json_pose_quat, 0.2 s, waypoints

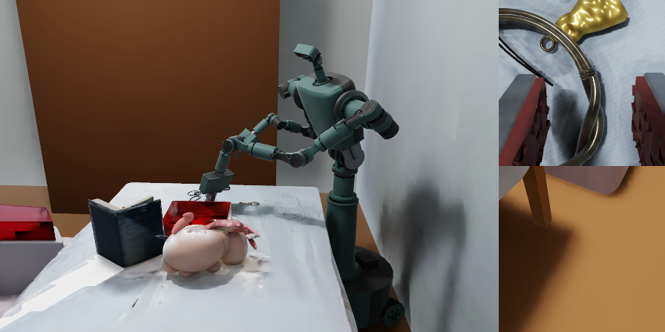R 321 -416 86, 78 0 -63, 1 -100 2, 86. L 581 37 31, 26 -19 -95, -85 -51 -14, 22. Camera 1020 1740 837, -32 -88 -34, -94 34 0
{"right": {"position": [0.321, -0.416, 0.086], "rotation": [0.008, 0.903, 0.012, 0.430], "gripper": 0.086}, "left": {"position": [0.581, 0.037, 0.031], "rotation": [0.016, 0.853, -0.495, 0.164], "gripper": 0.022}}

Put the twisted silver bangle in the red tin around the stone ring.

{"right": {"position": [0.322, -0.418, 0.086], "rotation": [0.007, 0.902, 0.011, 0.431]}, "left": {"position": [0.581, 0.037, 0.020], "rotation": [0.016, 0.854, -0.494, 0.164]}}
